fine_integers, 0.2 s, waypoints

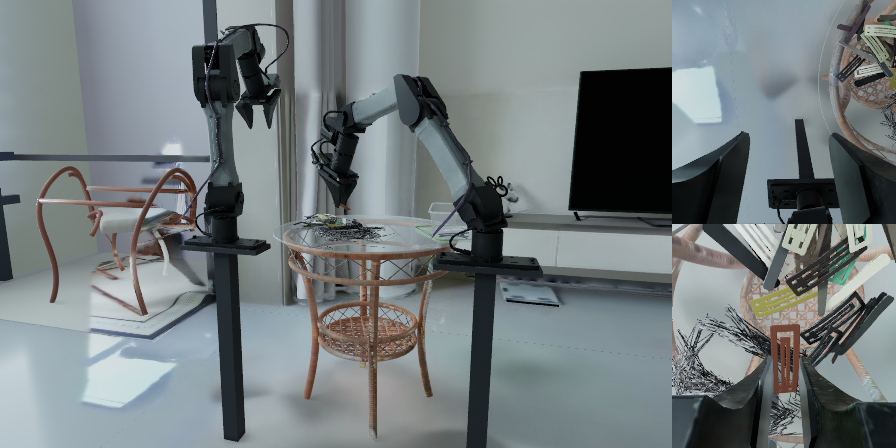R 293 101 79, 20 34 -92, 87 -49 0, 19. L 295 350 308, 54 -1 -84, -3 -100 -1, 59. Camera -959 -281 252, 94 29 -18, 30 -95 0
29278,10051,7868,-25008,-14601,-5154,1878,29513,35006,30808,-30159,553,-8770,5923

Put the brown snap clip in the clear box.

29472,10131,7853,-25087,-14517,-5258,568,29492,35000,30797,-30161,555,-8766,6052
